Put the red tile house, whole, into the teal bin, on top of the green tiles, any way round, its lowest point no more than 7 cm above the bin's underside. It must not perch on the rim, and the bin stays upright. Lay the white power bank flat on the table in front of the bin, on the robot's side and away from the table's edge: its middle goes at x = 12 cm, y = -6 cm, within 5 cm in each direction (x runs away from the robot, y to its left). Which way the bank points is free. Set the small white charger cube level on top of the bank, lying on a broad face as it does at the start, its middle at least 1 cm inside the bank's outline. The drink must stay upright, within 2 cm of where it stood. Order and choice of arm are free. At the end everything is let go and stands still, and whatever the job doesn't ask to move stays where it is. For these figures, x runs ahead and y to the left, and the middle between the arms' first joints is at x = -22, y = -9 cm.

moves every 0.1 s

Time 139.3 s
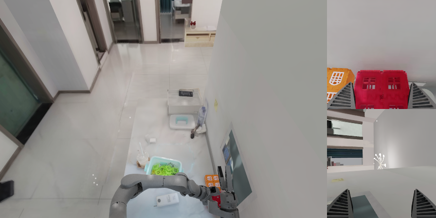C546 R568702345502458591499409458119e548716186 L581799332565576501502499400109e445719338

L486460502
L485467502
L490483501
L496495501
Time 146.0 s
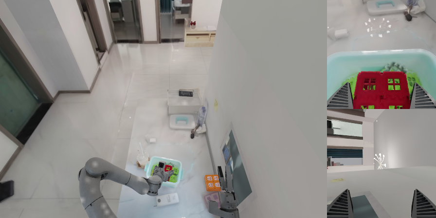C546 R568702345502458591499409458119e548716186 L494796387519576562595500470119e419669335

hold
hold
L501487499
L501474499
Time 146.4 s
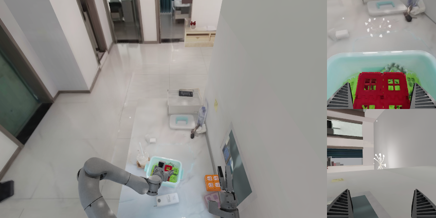C546 R568702345502458591499409458119e548716186 L494793387519576561595500470119e418667334

L496463511500498500500
L491457521500497500500e495461481
L488471530501496500495e501470487
L485486538502496501495
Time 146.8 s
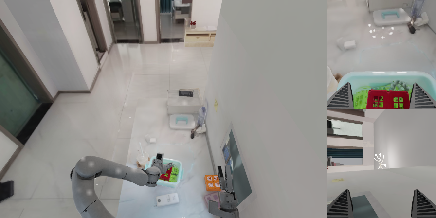C546 R568702345502458591499409458119e548716186 L491781396517576562597499475116e416656328

L483498535501495501500
L490499521501497500500
L491501520500497500495
L487503528500496500495e509497503
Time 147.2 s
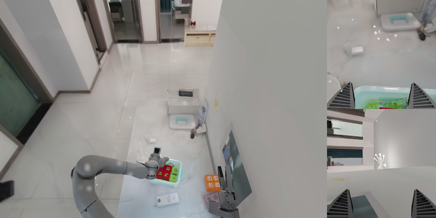C546 R568702345502458591499409458119e548716186 L486780406513576564598499480110e417656329

L485502534500495501500e511498504
L491499522
L491501520500498500495
L487504526500496500495
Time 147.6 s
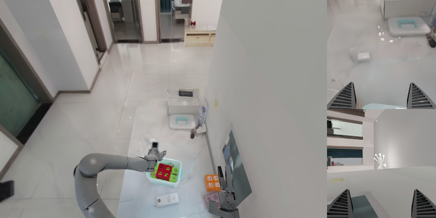C546 R568702345502458591499409458119e548716186 L482780417510575565599500485105e420656330

L484503533500495500500
L491503519
L490504520500497501495
L489505527500496500495
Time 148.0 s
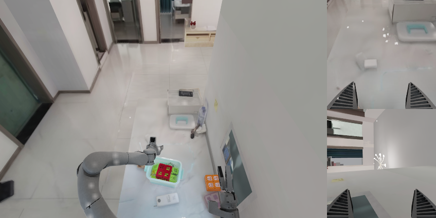C546 R568702345502458591499409458119e548716186 L477780428506575566600500491100e422658332

L486505532500495500500
L491505519499497500500
L493510519499497500495
L491515525500496500495
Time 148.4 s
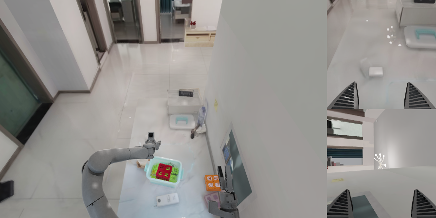C546 R568702345502458591499409458119e548716186 L473782439503574567600499496094e426661335

L489518530500496501500
L494513517
L497517514499498500495e506519508
L498523517499498500495e508525510
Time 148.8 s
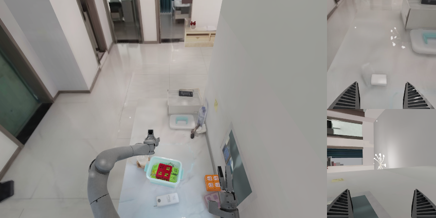C546 R568702345502458591499409458119e548716186 L471787448500574567600499500089e430668338

L493528517499497501500
L496524513
L499519509
L500516506500499500500
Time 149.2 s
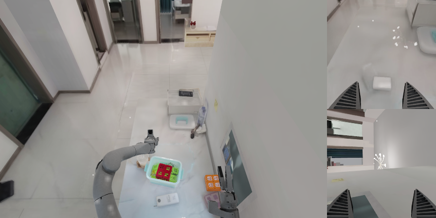C546 R568702345502458591499409458119e548716186 L469795454498574567600500503088e435676341

L501514505
L501511505
L500508505
L500506503
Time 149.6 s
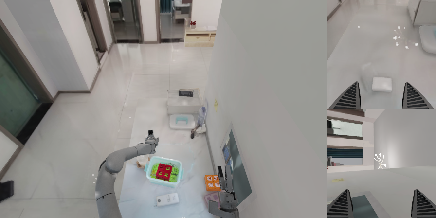C546 R568702345502458591499409458119e548716186 L469799456497574567600500504088e437679342

L501506502
L501506502
L500506502499499500500
L500506502
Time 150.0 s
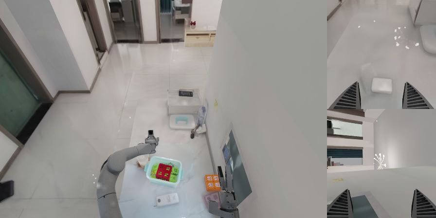C546 R568702345502458591499409458119e548716186 L469800457497574567600500504088e438681343

L500506500
L500504499
L501502499
L501502499
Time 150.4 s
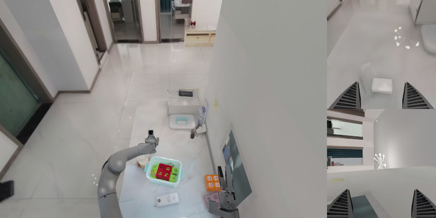C546 R568702345502458591499409458119e548716186 L469801457497574567600500505088e440682343

L501502498
L500502498
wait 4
L500509503
L500517507
L499524512
L500527514500501500500
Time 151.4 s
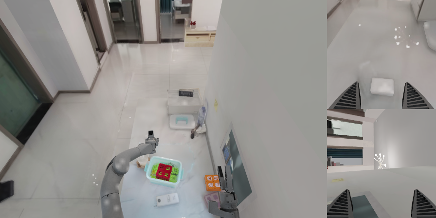C546 R568702345502458591499409458119e548716186 L469808461497574567600499505088e444688343

L500525513
L500521512
L500515510
L501511507
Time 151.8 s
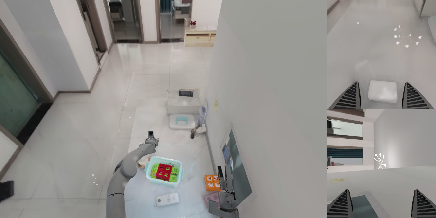C546 R568702345502458591499409458119e548716186 L468815465498575567600499504088e451698343

L501505504501501501495
L501501501501501501495
L500499501500500501492
L498498503501500501492
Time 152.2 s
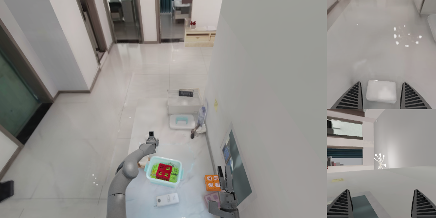C546 R568702345502458591499409458119e548716186 L469817466498575567600500504077e453700343

L499498502501500500492
L499499501500500500492
L498498502500500501492
L500499501500500500492
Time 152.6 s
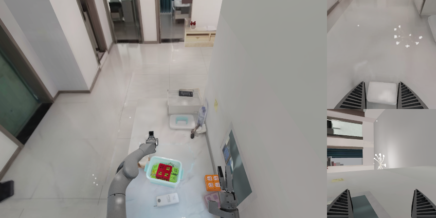C546 R568702345502458591499409458119e548716186 L469816466498574567600500504063e453700343

L500500500500500500492
L500500500500500500492
L500500500500500500492
L500500500500500500495
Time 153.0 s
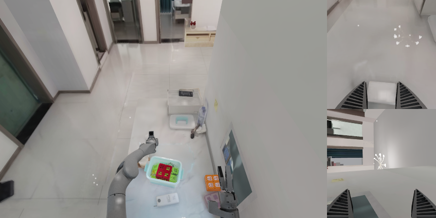C546 R568702345502458591499409458119e548716186 L469816466498574567600500504059e452699343

L500500500500500500495
L500492498500500500506
L500484496
L499469495
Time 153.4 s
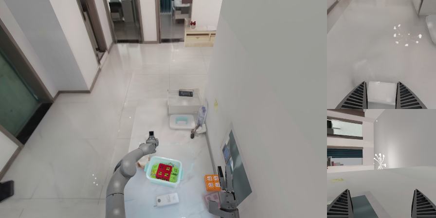C546 R568702345502458591499409458119e548716186 L469813464498575566600500503059e449695343

L498460494e467467500
L499455490e463466497
L495459484
L497463486
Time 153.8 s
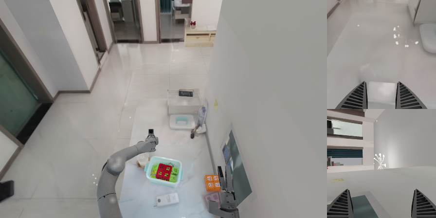C546 R568702345502458591499409458119e548716186 L469798458498575566600500503059e437682342

L499465490
L499480495
L499490500
L499497501
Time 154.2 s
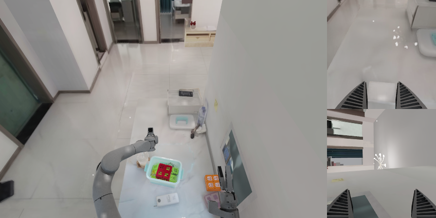C546 R568702345502458591499409458119e548716186 L469792456498575567600500503059e432676341

L499498501
L499498501
L499498501
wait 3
L505490489500504500500
L509481478500509500500
L508477474501511500500
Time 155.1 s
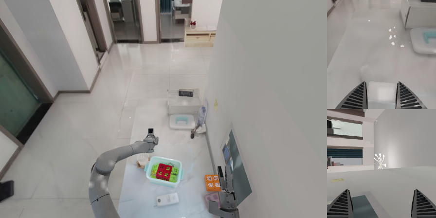C546 R568702345502458591499409458119e548716186 L472787450503574567600500496059e427672338

L509478472501511500500
L510480470500511500500
L506487482500507500500e480492489
L505491480500508500500e478497489
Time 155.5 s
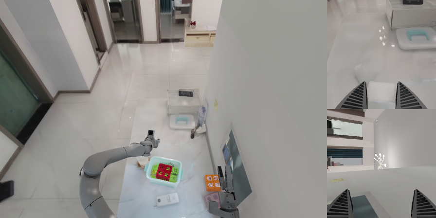C546 R568702345502458591499409458119e548716186 L476780441512574567599500483059e418666333

L506496469499510501500
L508495463499512500500
L505494478500508500500
L504497478500507500500
